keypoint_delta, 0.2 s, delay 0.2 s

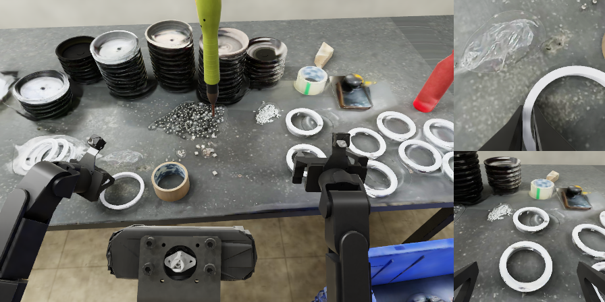R 214 533 422, 3 33 94, 100 -3 -2, 99. L -293 643 426, 32 79 52, 87 -3 -49, 10. Camera 665, 0 78 63, 100 0 0

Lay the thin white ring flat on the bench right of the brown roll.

L533458422519492491536490493
